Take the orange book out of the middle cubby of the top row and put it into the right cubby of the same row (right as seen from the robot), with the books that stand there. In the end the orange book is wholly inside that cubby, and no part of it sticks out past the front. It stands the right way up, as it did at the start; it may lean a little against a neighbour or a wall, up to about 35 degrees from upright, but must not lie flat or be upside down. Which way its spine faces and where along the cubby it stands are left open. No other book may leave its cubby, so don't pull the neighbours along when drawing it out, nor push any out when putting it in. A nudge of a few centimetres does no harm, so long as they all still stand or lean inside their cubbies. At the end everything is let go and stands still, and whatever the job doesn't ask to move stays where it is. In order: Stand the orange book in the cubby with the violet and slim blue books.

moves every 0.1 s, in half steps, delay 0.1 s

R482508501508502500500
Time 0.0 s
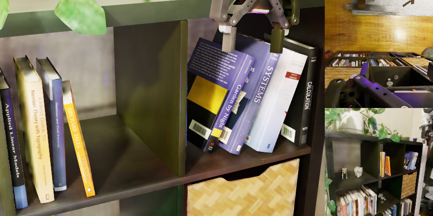C522 R533556435494598480412485454086e566489333

R464516503515502501500
R440530503525506503500
R420536497533508504500
R422532486533508504500
R421530478535508503500
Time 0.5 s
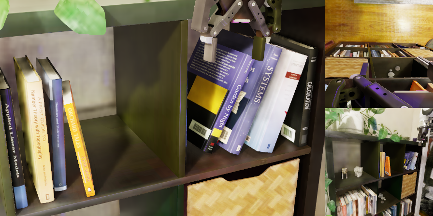C522 R522562439493599493411491455086e566490331

R425528480538508505500
R430526483538508505500
R430530485539508503500
R428532487539510503500
R431530489539510503500
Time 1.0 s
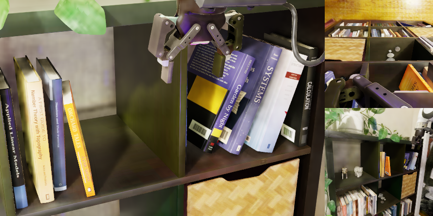C522 R508568438490599512410497457086e567490324

R429532489539508503500
R427530490539508503500
R431528491537508503500
R429528491540508505500
R430528495540508505500
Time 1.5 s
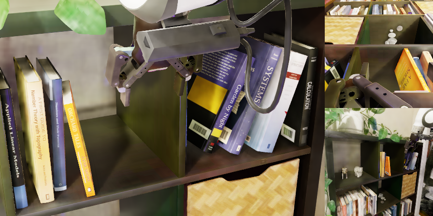C522 R491576438489592537408505461086e564491320

R435526500537510503500
R433530503537510503500
R426534508538510505500
R425536510536508505500
R431536511531506504500
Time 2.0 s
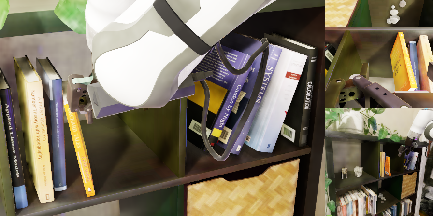C522 R477582438490580559406512468086e556491318

R441528511525506503500
R452518513521504504500
R456506515517504505500
R460500514515504505500
R468496514511502504500
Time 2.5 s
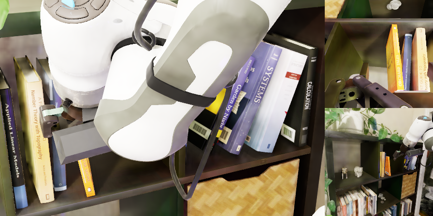C522 R468589438492572569405515472086e544492318

R472494512511502504500
R474494511511502504500
R474494511511502504500
R474494511511502504500
R474494511511500504500
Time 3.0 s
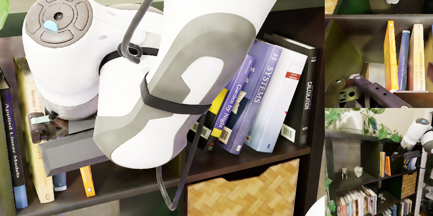C522 R465590438492569572405516474086e540493318

R480490510509500502500
R487486509509500502500
R491484508507500503500
R493482507507500503500
R494482509507500503500
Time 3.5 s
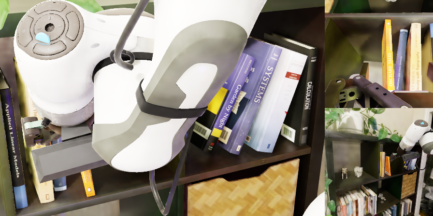C522 R463591438492568573405516474086e537494319

R494482509507500503500
R495484507506502501500
R499488504
R500492502
R504494501
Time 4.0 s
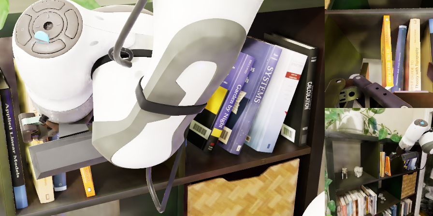C522 R461590439491566574404515474086e537494319

R506496501
R506496501
R506498499
R506502499
R506504499
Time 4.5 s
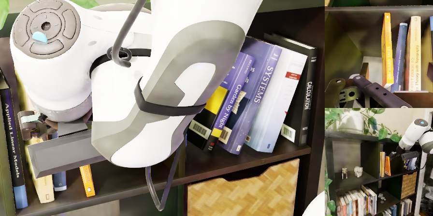C522 R461588440491565575404516475086e536495318

R506506497
R504506497
R504504497
R502504498
hold
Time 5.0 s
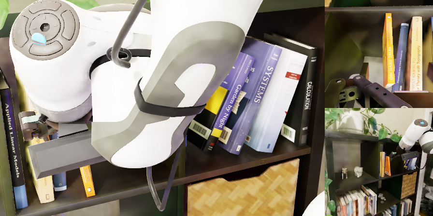C522 R462589440492565575404516476086e536495318

hold
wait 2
R495518517498500500463
R492534534500502500463
R488552555500502500464
R477558572498502502481
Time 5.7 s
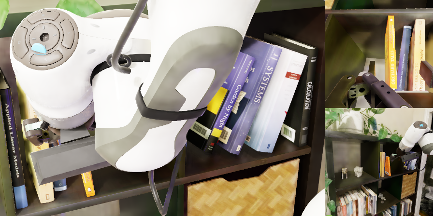C522 R464594442495564576404519478053e532496321

R469552575497500505500
R463542574495498507500
R461532571496496509500
R460518558498496511500
R463506550502494510500
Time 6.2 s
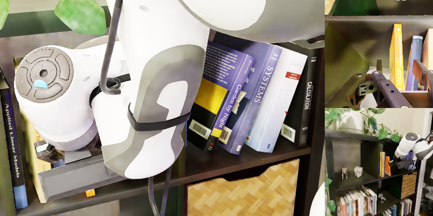C522 R464607453498567574404520480049e520500331

R466498545503494507500
R465496543505494507500
R464494544507496507500
R464494546507496507500
R464494546507496507500
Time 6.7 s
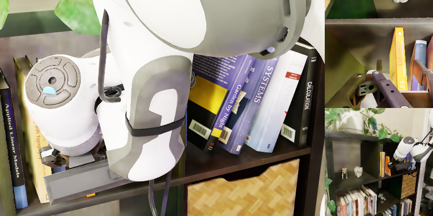C522 R464612458498568574404519480049e514503336

R462494546505496507500
R463486540505496507500
R460482538506496509500
R460480536504496511500
R458480536504496511500
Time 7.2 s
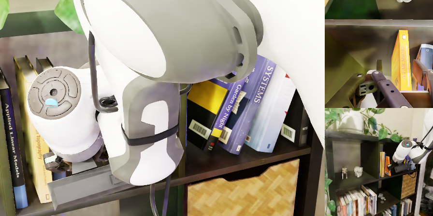C522 R464616462499567574404521480049e509507338

R459476532504496511500
R459476532504496511500
R459476532504496511500
R460478534504496511500
R458476535504496511500
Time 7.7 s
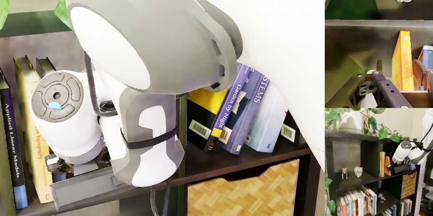C522 R464619464499567574404521480049e506509339

R459472530504496511500
R458468526504496511500
R457466522504496511500
R457464520504496511500
R457464520504496511500
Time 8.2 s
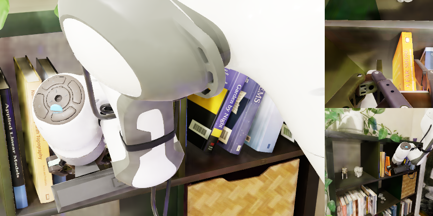C522 R464619465499567574404520480049e505511340

R465468519505496507500
R480480514503496504500
R491490508
R501496504
R504498501
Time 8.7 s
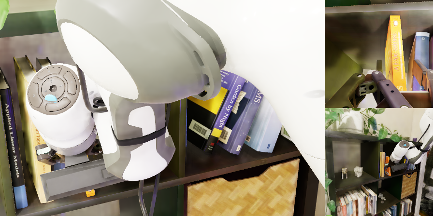C522 R459615468494566575404516479049e504511341

R504500499
hold
hold
hold
hold
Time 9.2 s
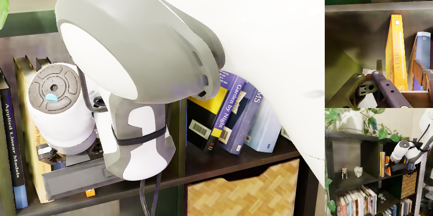C522 R459615468494566575404517478049e504511341

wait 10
R502500498500500500460
R502500498500500500460
R502498498500500500460
R500498498500500500469
R500498498500500500482
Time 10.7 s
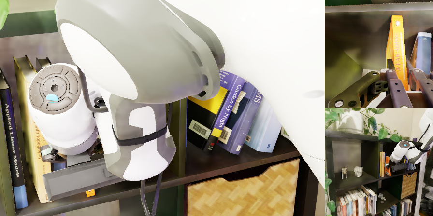C522 R459615468495566575404517478017e504511341

R500498498500500500482
R500498498500500500482
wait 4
R510482490501498504490
R523466483499494506490
R543456469498490509490
R562452460498488509490
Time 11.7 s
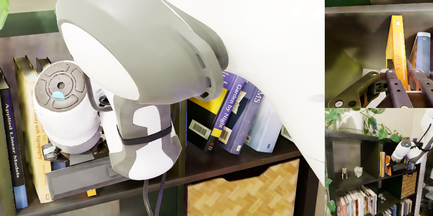C522 R461613466492566575404515477017e505510339

R554464463497490505490
R561472458497490505490
R562476454497488505490
R570476450497486505490
R560482464500490500490
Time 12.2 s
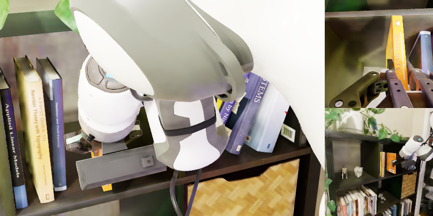C522 R471606459482567572405508470017e509507331

R565482467502492500490
R567480467504492499490
R578476463504490499490e515494462
R566480471504492497490e523488471
R570482474502494500490
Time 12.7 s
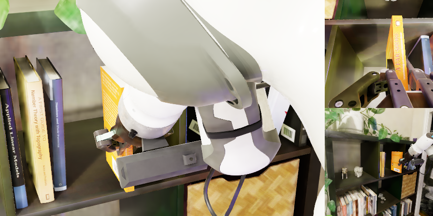C522 R483602452475567570407504463017e512506326

R570484472498492502490
R581482474499492504490e562460506
R565488479498494502490e567458512
R566494485495494505490
R566502492493492507490
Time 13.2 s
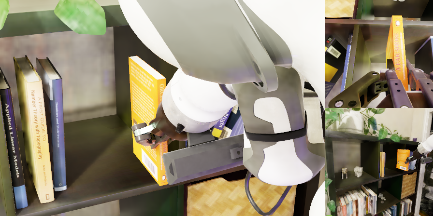C522 R497597448473565571408505460017e519502323

R577500500493492507490e608444555
R559500501493492505490
R552506508493494505490
R541510513493494503490
R540508517496494501490e568476548
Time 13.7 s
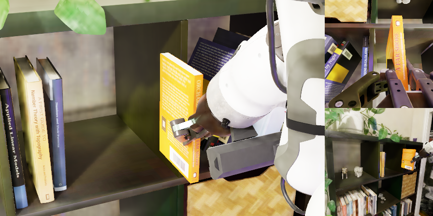C522 R512596448469566569409501459017e534494329

R538502519498494500490e565480541
R534500518498494500490
R525506516496494501490
R519508513496496499490
R513504514497496496490
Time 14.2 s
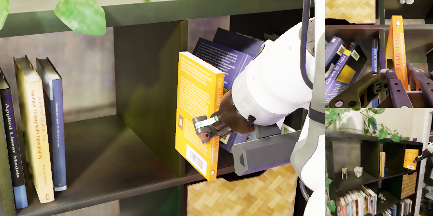C522 R519596450468565569409499458018e542491333

R509498517499494496490e536494520
R512496520499494496490e538494517
R512498520499494496490
R508502519497496496490
R501502518497496496490
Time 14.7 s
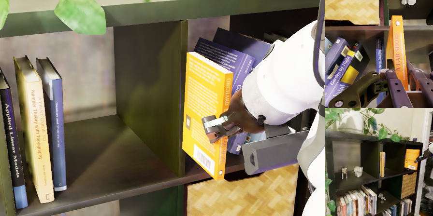C522 R523596451468566568409499458018e546490335

R497498517499496496490
R495496515499494496490
R495494515499494496490
R495494515499494496490
R495494515
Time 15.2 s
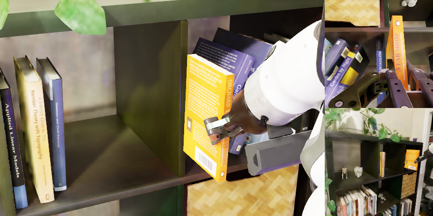C522 R523597452467566568410500457018e548490336

R496498511
R497500505
hold
hold
hold
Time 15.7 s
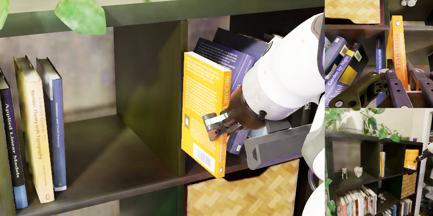C522 R522596454467567567410500456018e549490338

hold
hold
R519504513
R535510526502498498490
R557516544502496498490
R570524558502490498490
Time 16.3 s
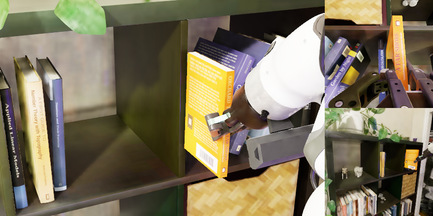C522 R526597455468567567410500457018e551490341

R571528562502488498490
R561532574502488500490
R547536585502486500490
R530534582502486500490
R502534585504486497490
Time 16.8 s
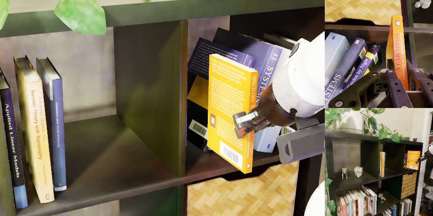C522 R537601466467567566411502454018e561491352

R478532588506488497490
R466528578506490497490
R448526577504492497490
R437526577504494497490
R449520565504496497490
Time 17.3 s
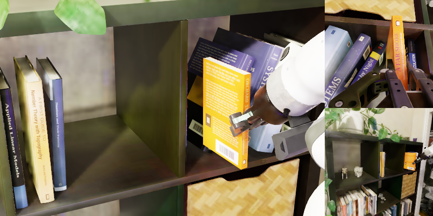C522 R534606481466567566413505450018e570496367

R452520558504496497490
R459522553503496495490
R465522553505496495490
R466524555505496493490
R475520541503498495490
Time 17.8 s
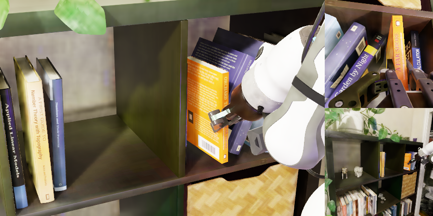C522 R526609491466566567414507449018e569500374

R477522539
R480520534503498495490
R482520534503498493490
R487518527503498493490
R486518521503500493490
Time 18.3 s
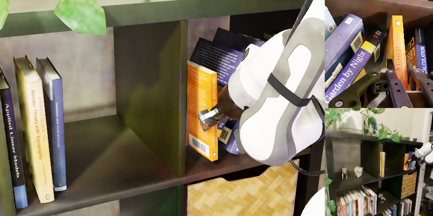C522 R522611497466566567415509448018e567503379

R489520518503500493490
R491520516503500493490
R492518512503498493490
R496520509505498493490
R499524506504498491490
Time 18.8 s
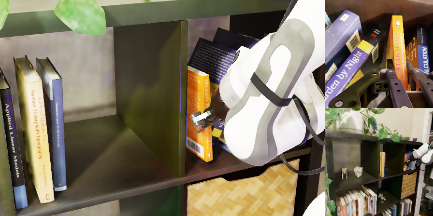C522 R520613499468567567415511449018e564504382

R498524502506500491490
R498518500505500495490
R498512498506498497490
R504508497
R508508499
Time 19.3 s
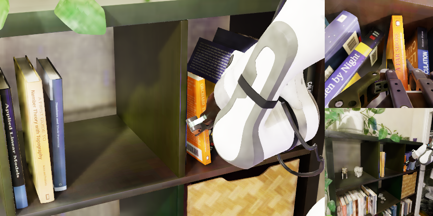C522 R519615500469567568415513449018e561505383

R508508499
R508508499
R506508497
R503506495
R500506492
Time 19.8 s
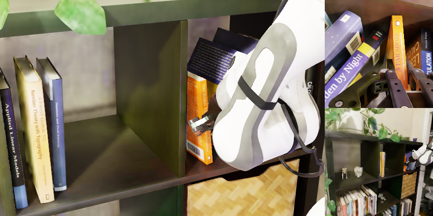C522 R520615501469565569416515449018e561505384

R500504492
R500504492
R500504492
R500504492
R500504492
R500504492
R500504492
R500504492
R500504492
R500504492
R500504492
R501504494
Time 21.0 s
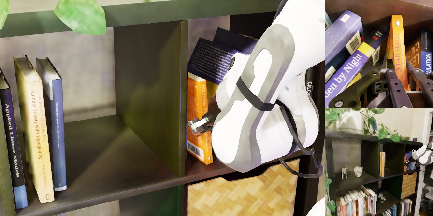C522 R519615500469565569416515448018e561505384

R501504496
R502504498
R502504500
R502504500
R502504500498502498514
R502504500498502498513
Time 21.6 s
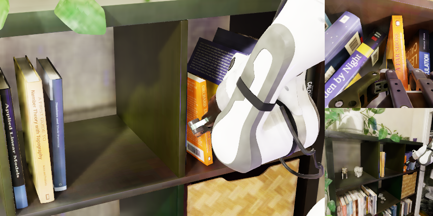C522 R519615499469565569416515448018e561505383

R502504500498500498513
R501496504502500500506
R500486512
R501482516
R499482515
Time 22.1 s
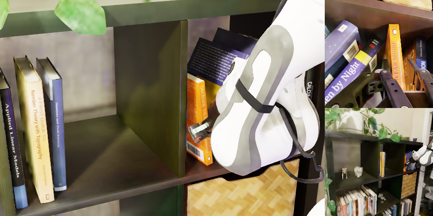C522 R520618498470567568415514449031e560505383

R497484515
R496488511
R498494509
R497500505
R503496495
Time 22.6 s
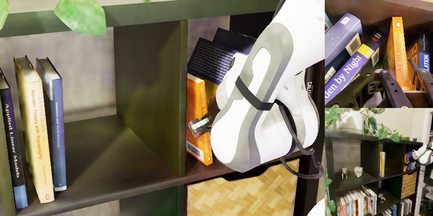C522 R520615499470566569415516449031e560505383

R506490487
R510482478
R512476469
R517474460
R519472452
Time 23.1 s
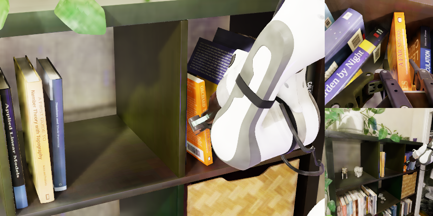C522 R521612499471565570415517449031e560503380

R522464435
R524454424
R531442409494500501500
R537432397494500501500
R538440401494502499500
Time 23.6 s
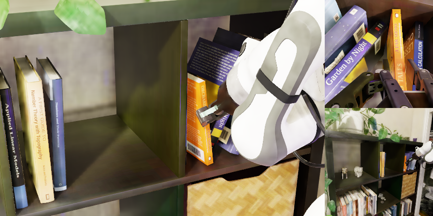C522 R523603491468563570416516447031e562498371

R538452413493504497500
R526476436493504495500
R514496455491504496500
R507510470491504496500
R504516477493504497500
